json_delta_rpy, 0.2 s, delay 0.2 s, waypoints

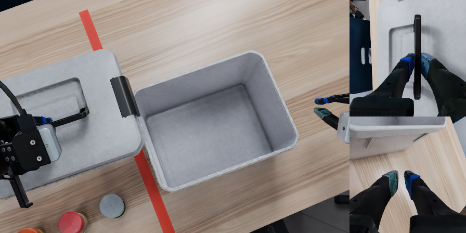R 240 -309 118, 64 52 -57, 77 -37 52, 7. L 342 103 215, 34 -62 -70, -88 5 -47, 7. Camera 134 -7 817, 25 -10 -96, -37 -93 0

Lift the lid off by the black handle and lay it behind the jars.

{"right": {"position": {"x": -0.7, "y": 0.8, "z": -0.8}, "rotation": {"roll": -0.2, "pitch": -0.1, "yaw": -0.2}}, "left": {"position": {"x": 14.9, "y": 37.1, "z": -30.0}, "rotation": {"roll": 0.0, "pitch": -0.7, "yaw": 0.8}, "grip": 0.00}}
